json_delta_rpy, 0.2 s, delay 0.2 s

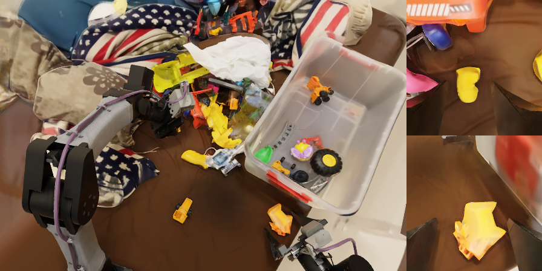R 263 -174 36, 68 70 -23, 72 -70 0, 87. L 453 201 35, 35 -52 -77, -83 -56 0, 53. Camera 145 2 770, 38 12 -92, 29 -96 -1

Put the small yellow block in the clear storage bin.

{"right": {"position": {"x": 2.3, "y": 1.0, "z": -2.3}, "rotation": {"roll": -0.2, "pitch": -0.4, "yaw": -0.1}}, "left": {"position": {"x": 1.5, "y": -0.6, "z": -3.5}, "grip": 0.59}}
